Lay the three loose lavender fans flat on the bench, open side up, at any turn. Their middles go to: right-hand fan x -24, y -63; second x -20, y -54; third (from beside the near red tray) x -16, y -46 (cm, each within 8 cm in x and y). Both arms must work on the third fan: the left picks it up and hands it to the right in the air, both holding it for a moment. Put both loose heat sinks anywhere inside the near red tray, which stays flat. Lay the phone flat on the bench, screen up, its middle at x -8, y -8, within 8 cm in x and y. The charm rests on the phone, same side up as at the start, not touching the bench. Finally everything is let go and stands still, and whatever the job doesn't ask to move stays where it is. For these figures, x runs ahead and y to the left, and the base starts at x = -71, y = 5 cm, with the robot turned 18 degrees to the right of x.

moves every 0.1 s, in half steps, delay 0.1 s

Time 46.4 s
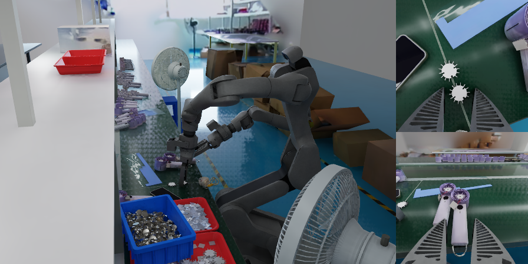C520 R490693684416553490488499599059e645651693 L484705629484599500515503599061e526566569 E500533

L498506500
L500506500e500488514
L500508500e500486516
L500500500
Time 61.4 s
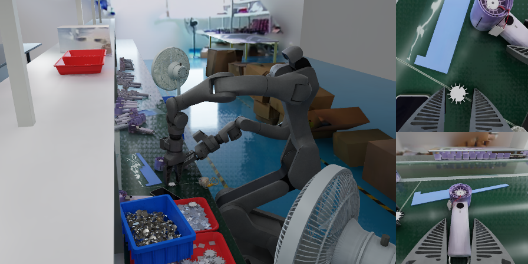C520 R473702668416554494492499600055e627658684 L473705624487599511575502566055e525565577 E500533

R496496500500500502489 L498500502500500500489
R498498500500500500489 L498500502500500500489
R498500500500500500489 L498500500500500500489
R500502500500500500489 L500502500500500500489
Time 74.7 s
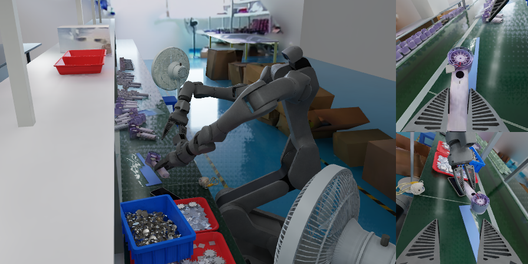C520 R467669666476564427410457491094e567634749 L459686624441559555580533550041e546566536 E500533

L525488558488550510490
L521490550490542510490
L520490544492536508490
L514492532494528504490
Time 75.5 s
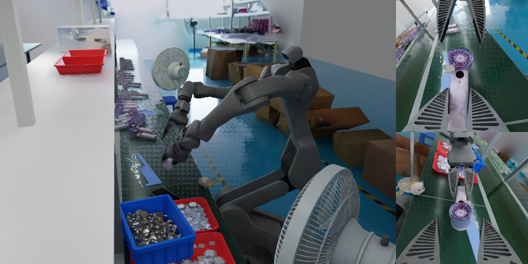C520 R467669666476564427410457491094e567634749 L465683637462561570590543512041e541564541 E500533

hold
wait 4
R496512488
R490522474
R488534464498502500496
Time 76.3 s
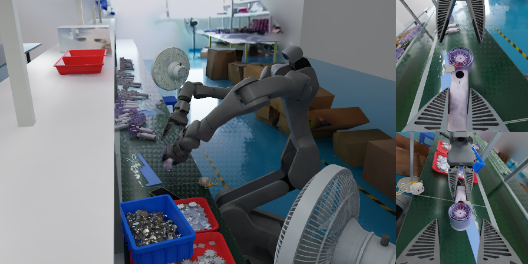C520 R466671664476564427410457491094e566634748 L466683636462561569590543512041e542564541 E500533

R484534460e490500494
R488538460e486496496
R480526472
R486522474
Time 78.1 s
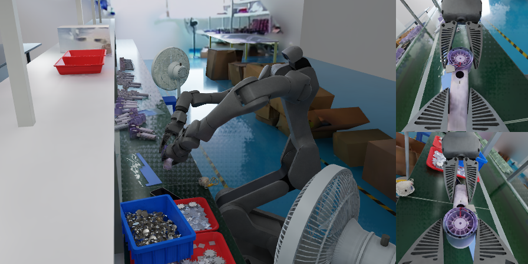C520 R463680653476563427410457492074e562636744 L465683636462561569590543512041e542564541 E500533

L500502500500500500522
L500502500500500500516
hold
hold
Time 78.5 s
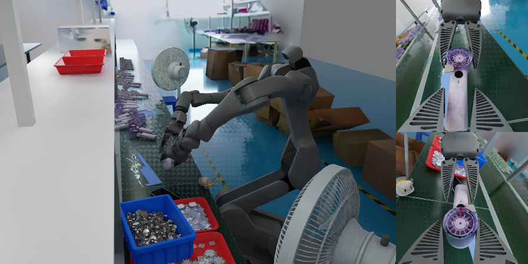C520 R462680653476563427410457492074e563635744 L465683636462561569590543512061e542564540 E500533

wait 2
R498500524 L506484486
R495500548 L516470470
R489498564498504500490 L516462460
R489500566498508500490 L512462458
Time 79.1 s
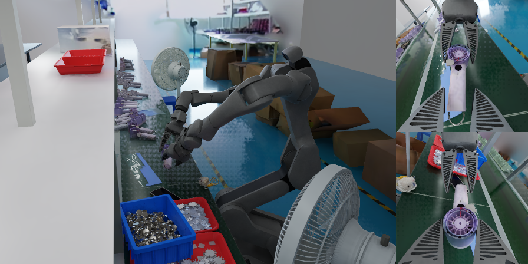C520 R461681660475563427410457493074e565634747 L468680631462561569590542511061e546562537 E500533

R485502570496524496490 L506474464498492496500
R479504572492538492490e553484547 L500486470496486492500
R481514582490548488490 L496506460490478482509
R477516594490554488490 L495520448486470474509
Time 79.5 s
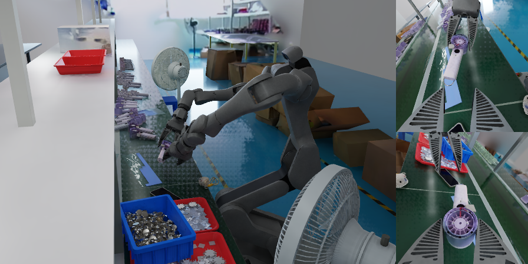C520 R456680674460560430410460517074e573632754 L469679623460566563591536519065e551558534 E500533

R479522594492556488490 L493528440482464470513e498480510
R483528592492556486490 L493532436482462468509e488482518
R485524592490554486490 L499544430482462464512
R485526590490554488490e544518499 L493544428480462466508
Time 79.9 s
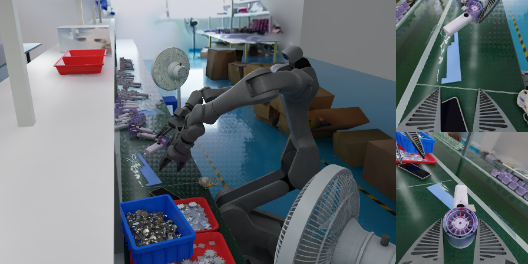C520 R450681694439559446422469555074e583631759 L469685611463582544590518541079e548554538 E500533

R483524588490556488490e534532486 L493540432480462468511
R487528580486556486490 L495540434480464468508
R485522582486554486490 L495534444482470472509
R481518584486554488490 L497528454486476478506e466514540
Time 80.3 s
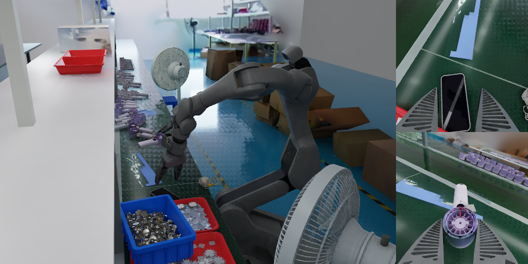C520 R445685713427561469448479583074e587636755 L467691598473593525579506561091e541552547 E500533

R477512582488554490490 L500522468490482484505e476518526
R475508578488554490490 L506520476494486486500
R469500578486554492490 L504510488496492492500
R469502580486556492490 L502502498
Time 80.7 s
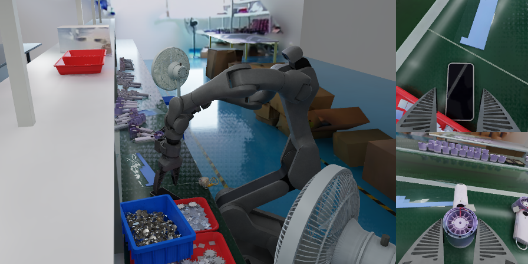C520 R440688734424565499489489599074e580646742 L467694593480596518573503568095e537554553 E500533

R471504572486552492490
R471502560484548492490
R476502542486540494490
R480504520490532496490e453496453
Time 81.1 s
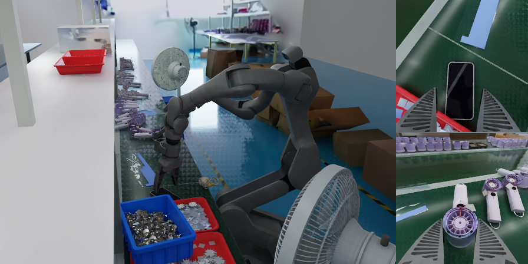C520 R437690747430570517519496598073e570650730 L467694593480596518573503569095e536554553 E500533

R484514514494518498490e482492496
R484520528498508500490
R492530522
R496538510
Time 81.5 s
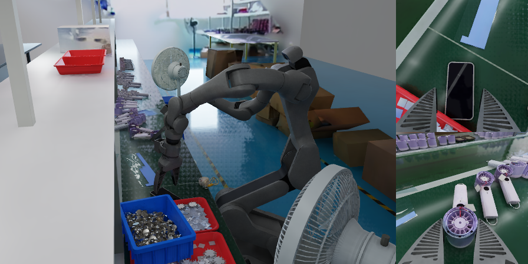C520 R435695750433571520527498596073e567650727 L467694593480596518573502569095e536554553 E500533

R500536504
R500526504e516500518
R500510502e510498516
R500502510
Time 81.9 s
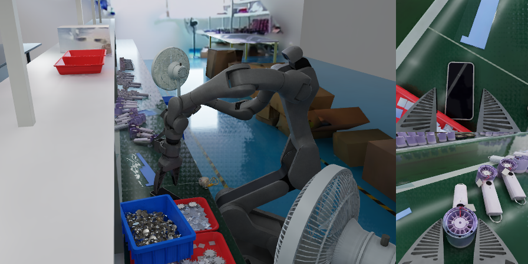C520 R435701750433571520527498596073e569650729 L467694593480596518573502569095e536554553 E500533

R500498504
hold
hold
R498496502
R498496502
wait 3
R498498498498500502514 L502522502
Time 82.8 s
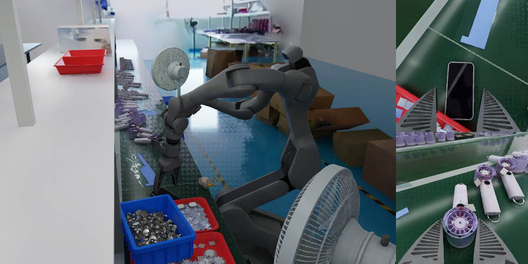C520 R435701751433571520527498596073e569650729 L467694593480596518573502569095e536555553 E500533

R498498498500500502512 L504544504
R502502500500500500509 L506550506
R502504500 L504546504
R514486496 L500530500
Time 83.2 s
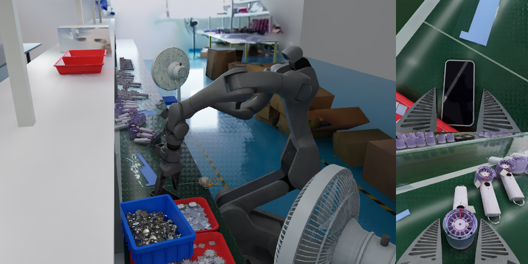C520 R434700751432570520527499596083e570650730 L468702594480596518572502569095e534558554 E500533

R526466492 L500516498
R542440486e516502512 L498508498e500510492
R552428481e514502510 L498506498e502508492
R544424493 L502506494500500500493
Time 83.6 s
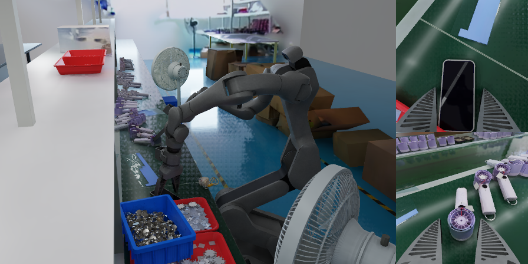C520 R442688749432571520528499596083e570650730 L468705594480596518573502569095e534561554 E500533

R530430490 L500504494500500500493
R512442490 L500502496500502500486
R498452494e476494488 L500500498500502500486
R496474496e488496494 L500500500500500500486
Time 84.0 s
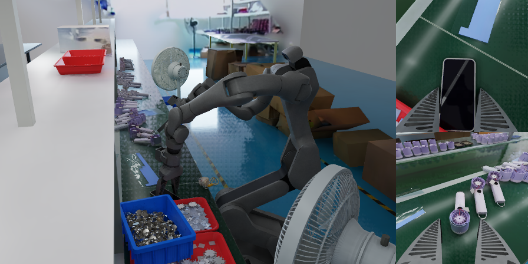C520 R446677748432571520527499596083e568650728 L468705593480596518573503568075e534561553 E500533

R496488496 L502500502502500500486
R498494496 L502500502502500500493
R498496498 L502500502500500500493
R500496498 L502500502500500500493
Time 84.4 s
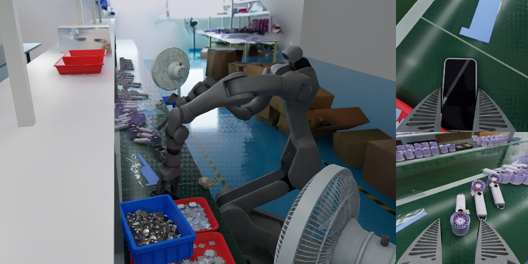C520 R446676748432571520527499596083e567649728 L468705593480596518573502569074e534561553 E500533

R500496498
L498494518
L494488534
L490468534
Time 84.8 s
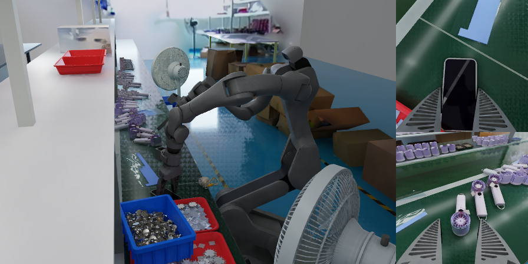C520 R445676748432570520527499596083e567649728 L467704597480596519573502569074e534560554 E500533

L492454520
L490450512
L492456510
L496474506
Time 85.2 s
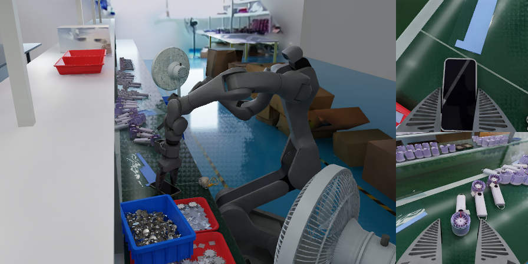C520 R445676748432570520527499596083e567649728 L466696599480596518572502569074e534557556 E500533

L498488504
L500496504
L500496502
L500496502
hold
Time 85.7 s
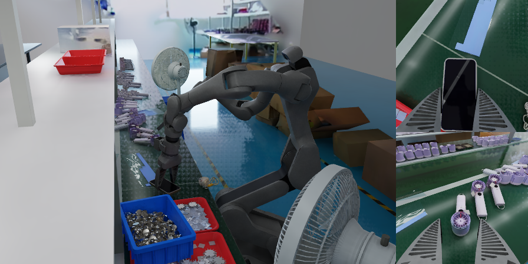C520 R445676748432570520527499596083e567649728 L466695600480596518573502569074e534556556 E500533

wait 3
L500500524
L501502546
L505506580
L507508600
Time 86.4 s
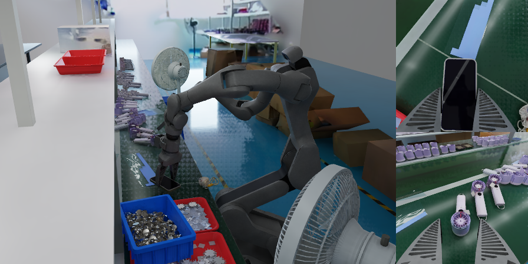C520 R445676748432570520527499596083e567649728 L466694609479596519572502569074e532556561 E500533

L509508618
L511512620e471530568
L511512626e473536572
L517518622
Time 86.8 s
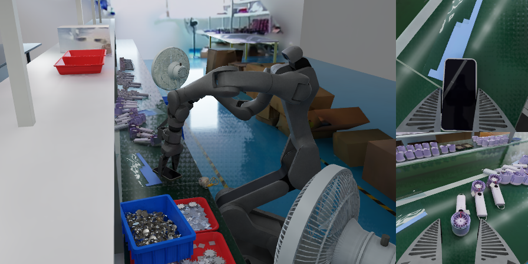C520 R445676748432570520527499596083e567649728 L467694635479596519572502569074e527559574 E500533

L515516624
L511512628
L511510620
L511510612e501538592
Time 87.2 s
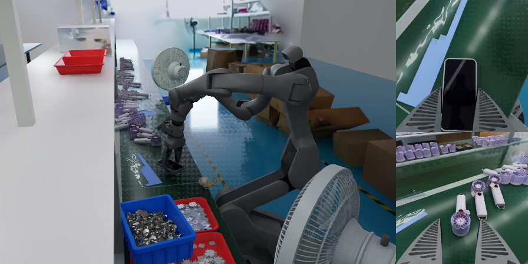C520 R445676748432570520527499596083e567649728 L469695659480596519572502569074e525565592 E500533

L509516588e505540576
L511530562
L504536532
L502540516
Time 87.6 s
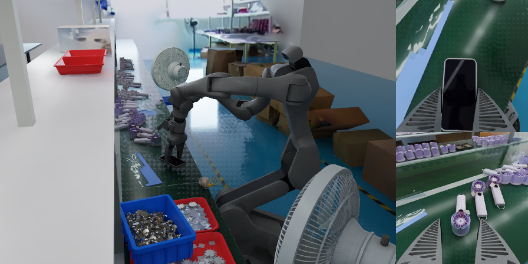C520 R445676748432570520527499596083e567649728 L470699673480596519573502569074e526570604 E500533

L500538502
L500530502
L498516500
L498508500
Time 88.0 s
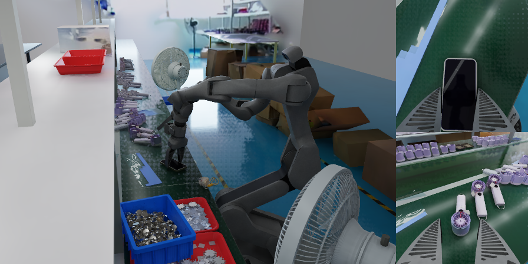C520 R445676748432570520527499596083e567649728 L471704674480596519573502569074e526574607 E500533

L496504500
L496504498
L496502498
L496502498
L496502498
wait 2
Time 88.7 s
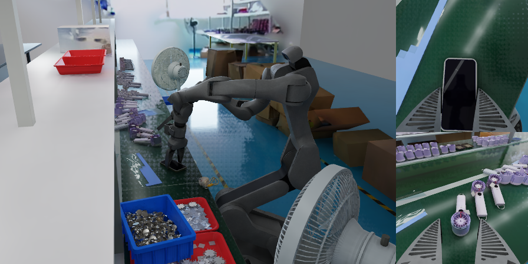C520 R445676748432570520527499596083e567649728 L470704673480596518573502569074e526574607 E500533

hold
hold
L500500500500502500519
L500500500500502500519
L500500500500500500513
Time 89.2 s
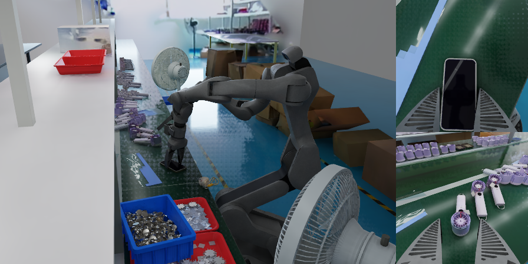C520 R445676748432570520527499596083e567649728 L470704673480596519573502568090e526574607 E500533

hold
hold
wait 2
L502480500
L502460500
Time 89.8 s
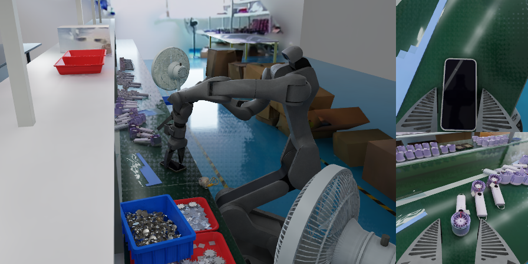C520 R445676748432570520527499596083e567649728 L470703674480596519573502568091e526573606 E500533

L510448488500498500500
L516448476500496500500
L531462454500490502500
L541476442500486504500
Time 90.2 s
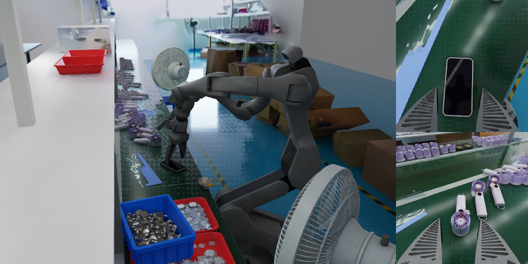C520 R445676748432570520527499596083e567649728 L476694668478596518569503572091e525567594 E500533

L553486431502484502496
L555490427502482502500e503500380
L559492421502482502494e511502382
L567498421504482502500
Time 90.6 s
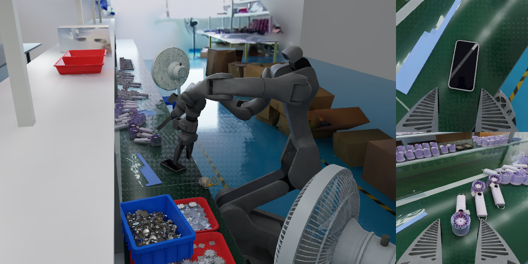C520 R445676748432570520527499596083e567649728 L486692656475595516562503579086e526565575 E500533

L569498417504480502500
L569494417504478502500
L565494421502480502495e539478418
L563492425502482502495e541474430
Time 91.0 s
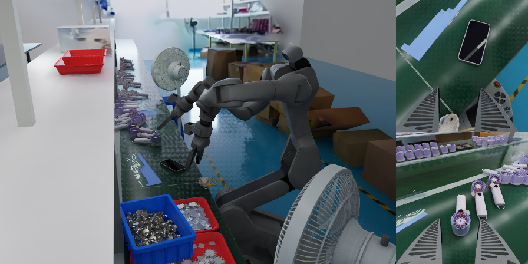C520 R445676748432570520527499596083e567649728 L500693640472595513550503587081e531565556 E500533

L547484441504484504500
L539488450504486504500
L528494462502490502500e526482468
L522496472502492502500e518472486
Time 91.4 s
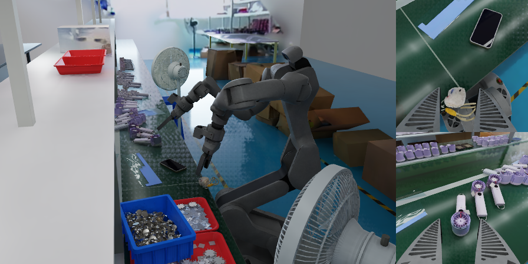C520 R445676748432570520527499596083e567649728 L510693629470595511541502591079e538563546 E500533

L502488490
L498490500
L498496502
hold
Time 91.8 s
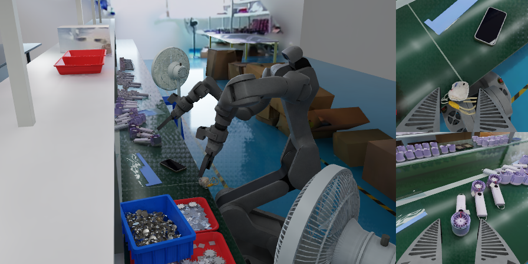C520 R445676748432570520527499596083e567649728 L510691627468594512539502592079e539560545 E500533

hold
hold
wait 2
L500502500500492500500
L500504498500484500500
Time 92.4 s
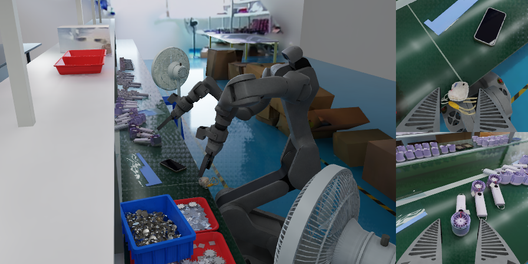C520 R445676748432570520527499596083e567649728 L510691627468594511538502593079e539560546 E500533

L504508496498482498500e486486526
L504510498498482498500e484480534
L496516502500490502500
L500530498
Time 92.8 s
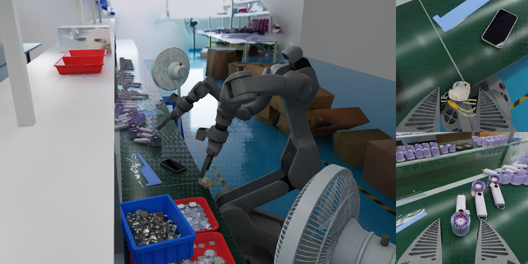C520 R445676748432570520527499596083e567649728 L509693627467594507527502596079e536559550 E500533

L504542498e482500530
L502546500e478496540
L492530504
L496522502
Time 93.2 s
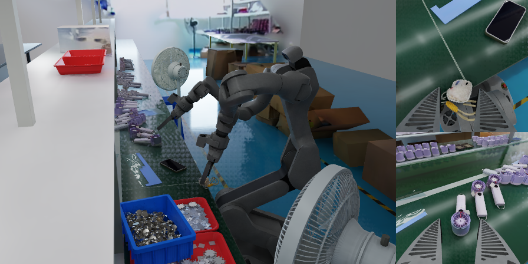C520 R445676748432570520527499596083e567649728 L510701627467594507527502596079e534560554 E500533

L500514500500500500493e492492522
L500506500500500500493e494488520
L494496502500500502486
L498500500500500500486
